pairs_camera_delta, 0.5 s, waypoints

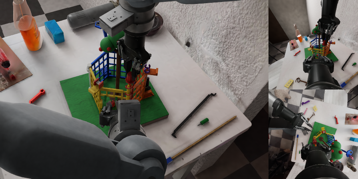R -9 -38 755, -7 58 81, -67 -63 39, 20. L -58 36 752, -21 -32 92, 98 -3 21, 17. Camera 845, 8 -58 -81

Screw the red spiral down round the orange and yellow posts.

R: position x=+0 y=+4 z=+5 rotation rx=+0.4 ry=+0.1 rz=+0.3 grip=+13 | L: position x=+0 y=+0 z=+0 rotation rx=+0.1 ry=+0.0 rz=+0.0 grip=+1
